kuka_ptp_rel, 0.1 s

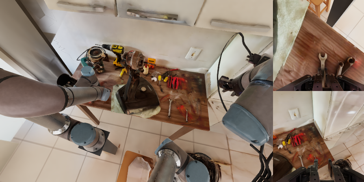R joints 66 -131 103 -90 -90 -183, 310 -296 497, 43 -19 -88, -35 -94 3, 27. L joints 89 -89 144 -145 -90 -44, 335 433 17, 0 1 -100, -69 72 0, 9. Camera -42 -6 911, 49 15 -86, 31 -95 1

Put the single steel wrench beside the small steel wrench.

R: GRIP(27.6)
L: PTP_REL {A1 -0.01, A2 -2.10, A3 -0.84, A4 2.95, A5 0.00, A6 -0.04}
L: GRIP(0.2)
